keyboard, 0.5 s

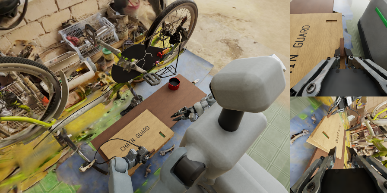R 186 1142 566, -89 41 -20, -46 -85 26, 33. L 33 1231 357, 61 67 43, 67 -13 -74, 12. Camera 1436, 0 84 55, 100 0 0

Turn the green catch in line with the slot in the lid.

R> d1 f1 L> a14 r61 w16 k10 l9 x12
